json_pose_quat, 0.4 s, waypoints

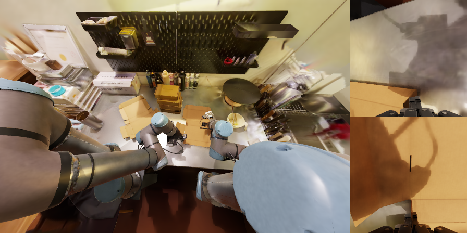R 418 -227 46, 49 -5 -87, 11 99 0, 3. L 283 -22 44, -4 -42 -91, 8 90 -42, 0. Camera 76 1 748, 49 5 -87, 7 -100 -2
{"right": {"position": [0.418, -0.227, 0.046], "rotation": [0.254, 0.052, 0.966, -0.013], "gripper": 0.003}, "left": {"position": [0.283, -0.022, 0.044], "rotation": [0.012, -0.044, -0.975, 0.216], "gripper": 0.000}}

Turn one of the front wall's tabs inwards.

{"right": {"gripper": 0.018}, "left": {"position": [0.283, -0.023, 0.048]}}
